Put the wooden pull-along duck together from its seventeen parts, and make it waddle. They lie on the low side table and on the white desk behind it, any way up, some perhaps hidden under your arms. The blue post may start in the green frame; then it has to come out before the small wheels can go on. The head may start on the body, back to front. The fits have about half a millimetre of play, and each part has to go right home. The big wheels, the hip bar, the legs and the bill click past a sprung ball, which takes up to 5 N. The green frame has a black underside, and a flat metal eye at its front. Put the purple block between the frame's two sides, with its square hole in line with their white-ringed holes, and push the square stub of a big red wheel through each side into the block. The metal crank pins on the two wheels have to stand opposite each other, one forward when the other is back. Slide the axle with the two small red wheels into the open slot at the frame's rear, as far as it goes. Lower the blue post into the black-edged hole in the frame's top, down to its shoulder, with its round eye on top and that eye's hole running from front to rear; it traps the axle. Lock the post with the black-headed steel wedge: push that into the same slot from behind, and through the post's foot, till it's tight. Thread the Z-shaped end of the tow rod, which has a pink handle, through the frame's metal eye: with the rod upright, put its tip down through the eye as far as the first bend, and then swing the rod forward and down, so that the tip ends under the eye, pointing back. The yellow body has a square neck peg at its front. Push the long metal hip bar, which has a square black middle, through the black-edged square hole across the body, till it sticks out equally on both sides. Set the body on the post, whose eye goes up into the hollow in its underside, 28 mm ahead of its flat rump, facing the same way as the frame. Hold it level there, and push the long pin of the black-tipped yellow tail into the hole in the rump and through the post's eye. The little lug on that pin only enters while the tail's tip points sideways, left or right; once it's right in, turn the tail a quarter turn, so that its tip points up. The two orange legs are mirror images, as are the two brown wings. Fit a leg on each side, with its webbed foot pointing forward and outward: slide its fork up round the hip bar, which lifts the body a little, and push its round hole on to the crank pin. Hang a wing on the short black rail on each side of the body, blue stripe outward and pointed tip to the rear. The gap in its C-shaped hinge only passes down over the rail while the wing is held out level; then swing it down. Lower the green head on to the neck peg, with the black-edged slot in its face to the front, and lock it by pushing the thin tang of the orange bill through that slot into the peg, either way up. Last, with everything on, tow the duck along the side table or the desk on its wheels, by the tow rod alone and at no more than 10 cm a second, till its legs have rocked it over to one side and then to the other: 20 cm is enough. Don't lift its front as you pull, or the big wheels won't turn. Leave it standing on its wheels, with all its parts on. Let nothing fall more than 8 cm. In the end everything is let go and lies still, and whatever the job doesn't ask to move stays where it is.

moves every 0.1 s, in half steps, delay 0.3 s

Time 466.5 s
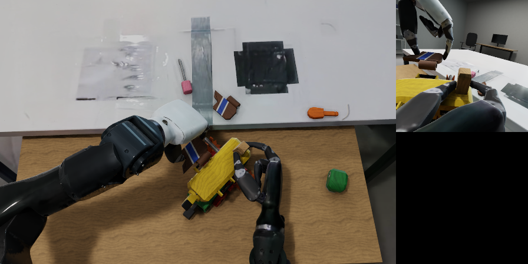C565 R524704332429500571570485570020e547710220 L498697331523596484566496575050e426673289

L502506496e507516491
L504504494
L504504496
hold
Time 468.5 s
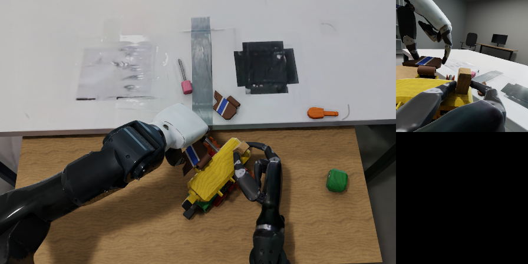C565 R524704332429500571570485570020e547710220 L498700330523596485567496574050e427676287

L494516504e507520487
L494516504
L496510502
hold
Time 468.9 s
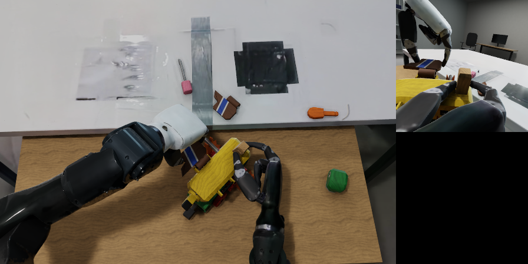C565 R524704332429500571570485570020e547710220 L497702331522596485568495574050e427677286

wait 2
L496506502491498491490
L494510502480498477490
L492512503476498472490
L492514503476498472490
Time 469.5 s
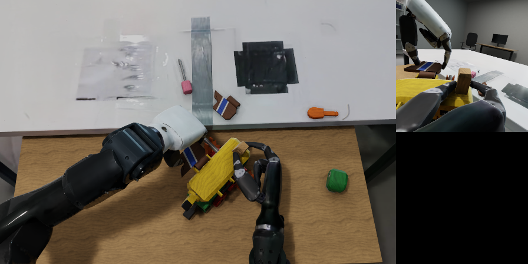C565 R524704332429500571570485570020e547710220 L497704331523596484567496574050e427679284

L494516502474498472490
L496514502474498472490
L498514500474500472490
L500516500474500472490
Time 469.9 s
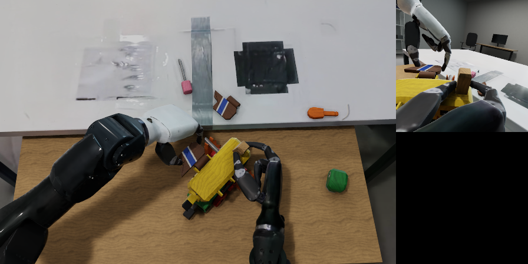C565 R524704332429500571570485570020e547710220 L496706331540587470566495575050e425682282

L498516500472500472490
L500516500472500472490
L500514500474500474490
L502514498474500474490
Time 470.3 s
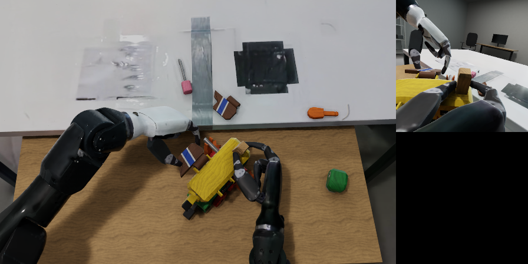C565 R524704332429500571570485570020e547710220 L496708332555571456566496575050e424684280

L500510498483498483490
L500506500494498494490e496496502
Le494494504
hold
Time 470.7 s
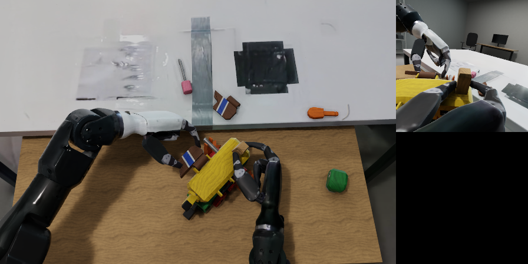C565 R524704332429500571570485570020e547710220 L496710331566551445565497576050e426685279

hold
hold
L498500500498502502514
L500500498498502500513
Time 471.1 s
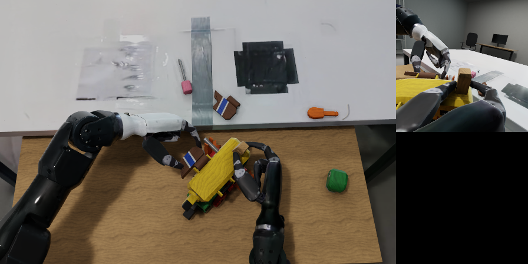C565 R524704332429500571570485570020e547710220 L497711331568549445565496576050e426685279

L500500500500500500511
L500500500500500500505
hold
hold
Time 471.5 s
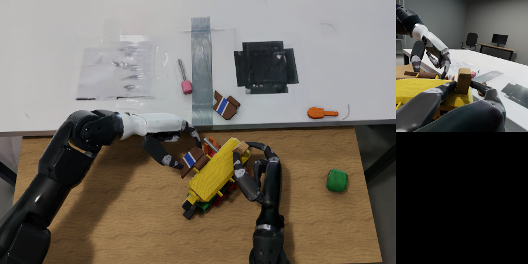C565 R524704332429500571570485570020e547710220 L496711331567549444565497576052e426685280

L487486513
L472476524
L470476526
L480478524
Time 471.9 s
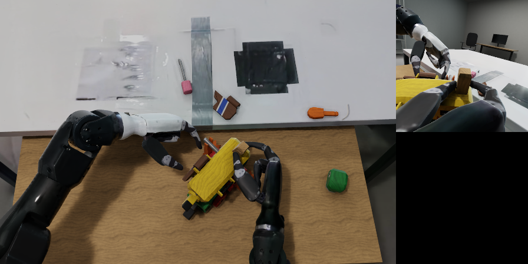C565 R524704332429500571570485570020e547710220 L496711331567549444565498576053e426685280

L489486515
L491488511
L491488511e487482509
L489486511e485482509
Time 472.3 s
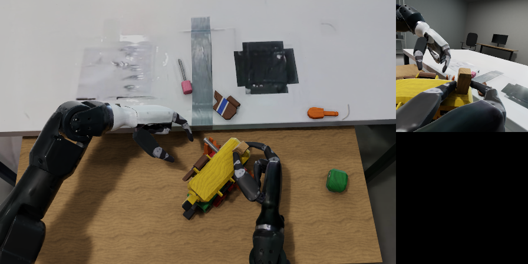C565 R524704332429500571570485570020e547710220 L492708335567549444565498576053e424681282

L489492511
L494492506
L500496502
L502496500
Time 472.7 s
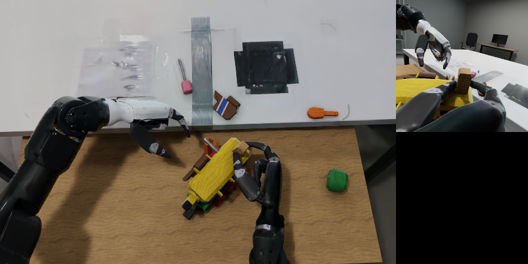C565 R524704332429500571570485570020e547710220 L490707336567549444565498576053e423679284

L502496500
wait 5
L486516497512488495460
L469532494521476492460
L454552475524472494465
L447562464520470496486
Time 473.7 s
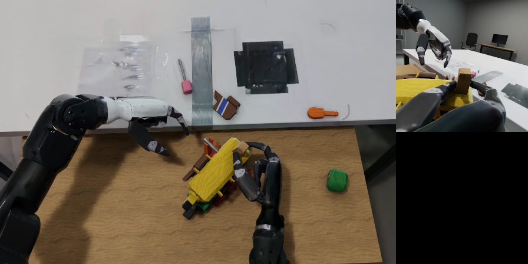C565 R524704332429500571570485570020e547710220 L490705337568550446564495576045e422680282

L456558445522472496500
L463556433524472498500
L478556419520476498500
L489556413516478499500
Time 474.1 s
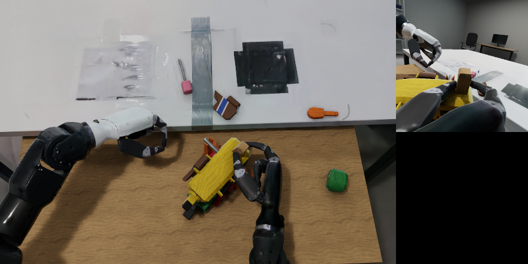C565 R524704332429500571570485570020e547710220 L483711335578555469550477584000e413689269

L498546424512482499500
L508542423510478497500
L514542423514474497500
L517532436508482495500e517530412
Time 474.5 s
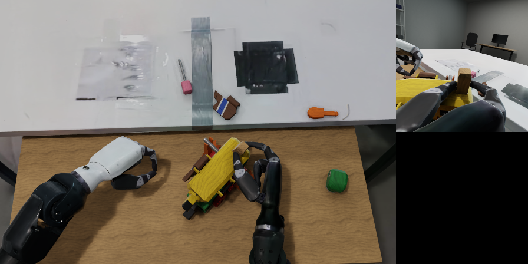C565 R524704332429500571570485570020e547710220 L479718324581558491537462585000e408700248

L520538444506480494500
L519538458514472497500
L529544456514468495500
L535552453508470493500
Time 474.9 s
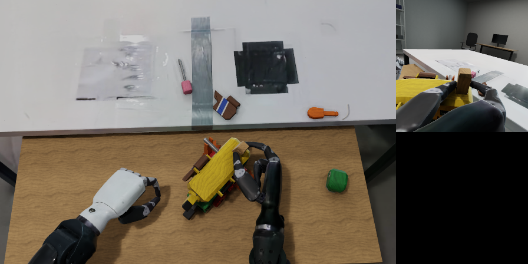C565 R524704332429500571570485570020e547710220 L481724313581558509524453585000e411707230

L527540464504478494500
L524532470502484496500
L520520476506486500500e558510451
L519516481504488500500e559508455
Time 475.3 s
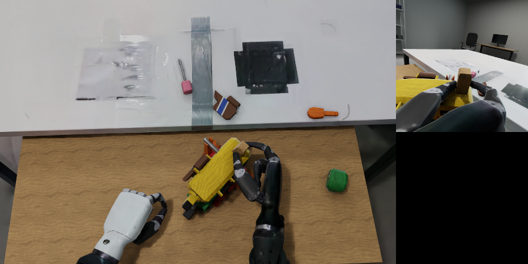C565 R524704332429500571570485570020e547710220 L486729307579554531508442581000e421712217

L519516483502490496500
L515512485502492498500
L511512487502492500500
L511510487504492500500
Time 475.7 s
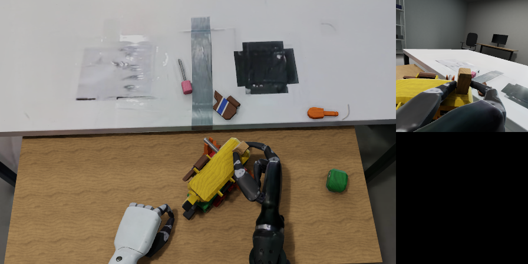C565 R524704332429500571570485570020e547710220 L489733304576552539501439579000e430713209

L513512487504492500500e540500473
L507512489e536500475
L503508492
L500504496
